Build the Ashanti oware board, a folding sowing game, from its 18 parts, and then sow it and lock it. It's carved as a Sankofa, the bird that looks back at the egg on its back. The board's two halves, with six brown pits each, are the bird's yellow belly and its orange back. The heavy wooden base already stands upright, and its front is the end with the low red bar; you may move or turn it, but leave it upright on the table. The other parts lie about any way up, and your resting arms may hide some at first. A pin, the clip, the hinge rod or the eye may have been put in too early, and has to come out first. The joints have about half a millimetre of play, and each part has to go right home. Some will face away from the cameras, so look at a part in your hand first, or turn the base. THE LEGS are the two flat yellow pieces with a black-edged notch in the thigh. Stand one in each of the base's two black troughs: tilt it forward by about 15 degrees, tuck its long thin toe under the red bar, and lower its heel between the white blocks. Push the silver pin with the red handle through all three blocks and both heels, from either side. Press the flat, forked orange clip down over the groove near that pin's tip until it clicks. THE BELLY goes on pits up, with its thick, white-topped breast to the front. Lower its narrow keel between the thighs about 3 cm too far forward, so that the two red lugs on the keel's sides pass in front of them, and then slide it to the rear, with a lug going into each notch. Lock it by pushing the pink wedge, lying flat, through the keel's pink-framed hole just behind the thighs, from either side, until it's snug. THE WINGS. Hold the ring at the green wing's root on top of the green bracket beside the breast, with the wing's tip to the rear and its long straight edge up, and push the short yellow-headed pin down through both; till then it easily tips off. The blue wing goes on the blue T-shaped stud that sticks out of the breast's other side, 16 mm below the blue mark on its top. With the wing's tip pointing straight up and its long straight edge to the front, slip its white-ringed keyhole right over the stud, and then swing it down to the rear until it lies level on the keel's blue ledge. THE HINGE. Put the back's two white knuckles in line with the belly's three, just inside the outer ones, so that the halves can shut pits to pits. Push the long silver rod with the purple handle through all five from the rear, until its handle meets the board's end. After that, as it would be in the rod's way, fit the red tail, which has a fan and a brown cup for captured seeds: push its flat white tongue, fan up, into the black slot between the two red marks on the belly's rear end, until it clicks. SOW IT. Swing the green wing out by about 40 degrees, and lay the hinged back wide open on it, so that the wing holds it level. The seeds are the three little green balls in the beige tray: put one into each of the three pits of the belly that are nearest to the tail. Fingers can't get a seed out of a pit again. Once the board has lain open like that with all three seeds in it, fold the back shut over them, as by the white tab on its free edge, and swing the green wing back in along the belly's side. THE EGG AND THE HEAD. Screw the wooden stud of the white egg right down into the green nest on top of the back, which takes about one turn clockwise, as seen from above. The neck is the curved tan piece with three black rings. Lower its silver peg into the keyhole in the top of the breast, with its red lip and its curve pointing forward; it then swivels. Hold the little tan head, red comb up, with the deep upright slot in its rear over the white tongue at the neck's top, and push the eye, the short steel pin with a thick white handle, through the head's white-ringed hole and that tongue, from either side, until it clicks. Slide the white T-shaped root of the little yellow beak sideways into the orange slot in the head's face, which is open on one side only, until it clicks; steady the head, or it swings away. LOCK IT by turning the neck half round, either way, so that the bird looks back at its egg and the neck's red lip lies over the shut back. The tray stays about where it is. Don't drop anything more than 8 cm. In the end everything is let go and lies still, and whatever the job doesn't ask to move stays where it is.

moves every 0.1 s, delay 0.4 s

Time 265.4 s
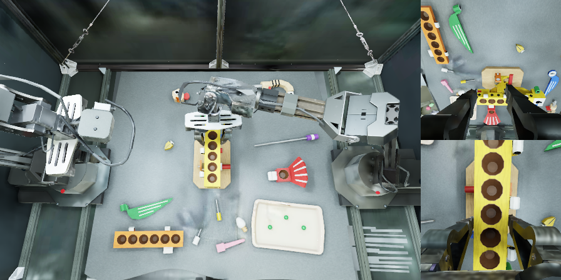C571 R502680308499597476400499499046 L441634290531595498501501600032

R500501486
R499501483
R499500483
R499501483
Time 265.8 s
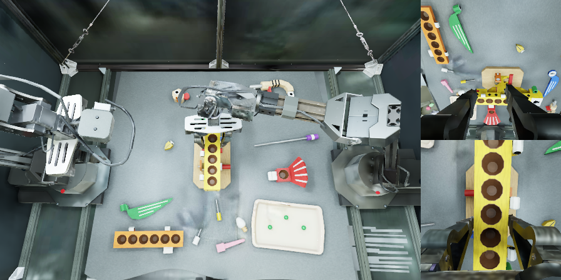C571 R502681306499597476400499499046 L441634290531595498501501600032

R499501484
R499502483
R499501483
R499501483
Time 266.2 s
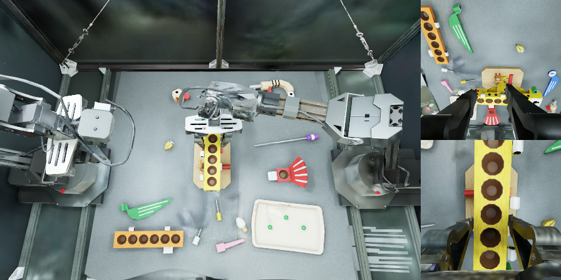C571 R502681306499597477400499500046 L441634290531595498501501600032

R499501485
R499501486
R498500488
R499501491
R499501495
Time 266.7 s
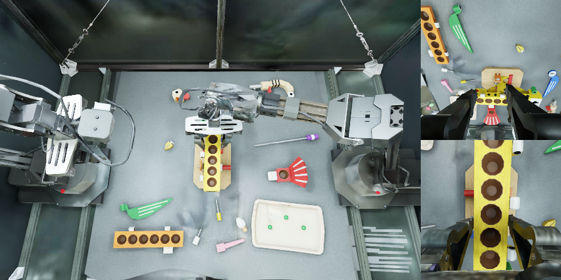C571 R502681305499597477400500501046 L441634290531595498501501600032

hold
R500500503
R500500504
R500500504
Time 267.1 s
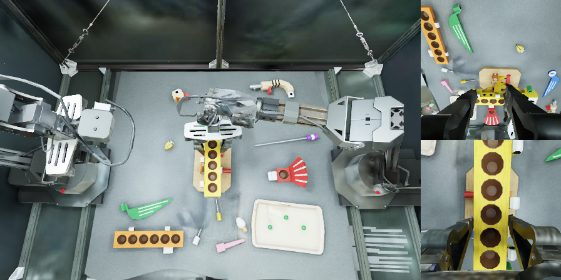C571 R502681302500597477400500498046 L441634290531595498501501600032

R500500504
R500500504
R500500504
R500500504
R500500504
R500501503
R500500500500502500490
R500500498
R501500495500503500490
R501499493501503500490
R501499491
R502499490501502500490
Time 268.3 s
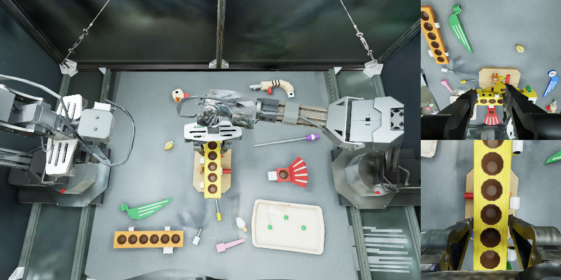C571 R502681301500597476400500499046 L441634290531595498501501600032

R502499492
R501499494
R501499494
R501499494
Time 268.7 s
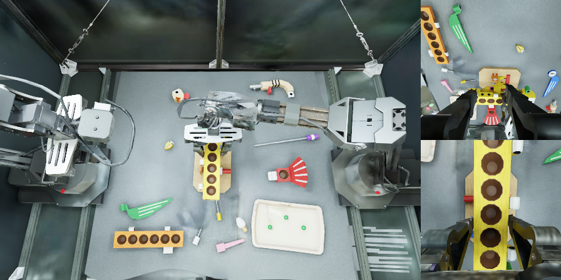C571 R502681300499597476400500503046 L441634290531595498501501600032

R501499494
R501499494
R501499494
R500499495
R501499495
R500499497
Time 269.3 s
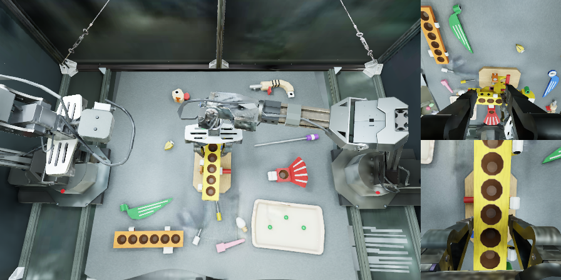C571 R502681299499597477400500504046 L441634290531595498501501600032

R500499497
R500499497
hold
hold
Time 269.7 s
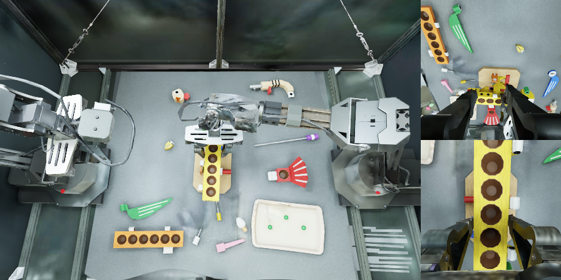C571 R502681299499597477400500504046 L441634290531595498501501600032

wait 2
R500499500500499500515
R499499500500499500515
R499500501500500500513
R499503509
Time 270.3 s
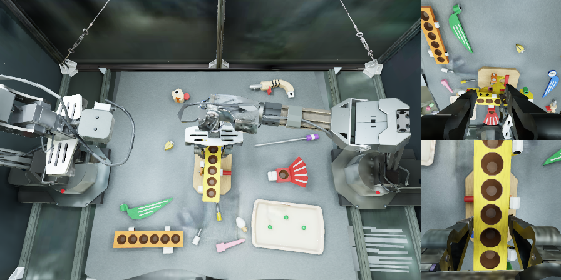C571 R502681298499597477400500503046 L441634290531595498501501600032

R499502509
R499502508
R499502508
R499498508
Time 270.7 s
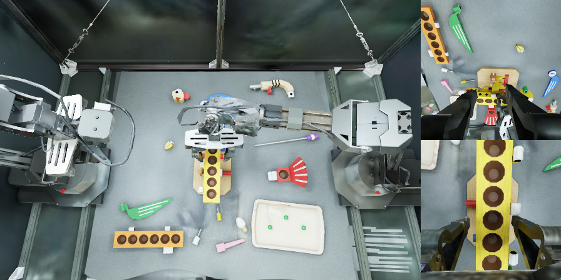C571 R502680296500597476400500502059 L441634290531595498501501600032

R500494509
R501490510
R502486511
R502484511
R502483512
R502489511
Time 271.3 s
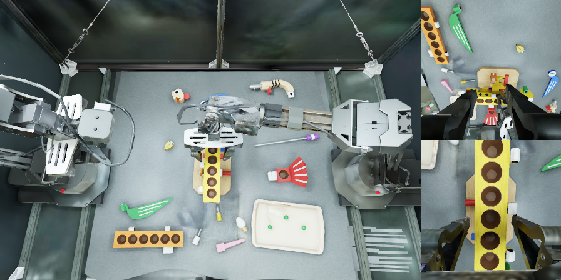C571 R501677296499597476400499501059 L441634290531595498501501600032

R501495508
R501499507
R501500507
R502501507
